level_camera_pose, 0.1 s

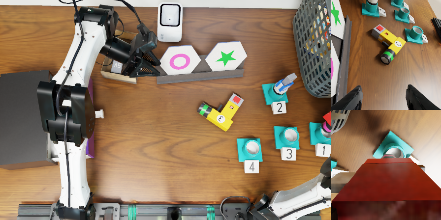R 533 711 242, 7 100 3, 53 -2 -85, 76. L -16 712 375, 85 48 -20, -5 -30 -95, 42. Camera 900, 2 94 33, 100 -2 0
R633678311507600503553498415076 L496678344585548480495470405042

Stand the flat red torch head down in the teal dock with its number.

R635673310516598512558500418034
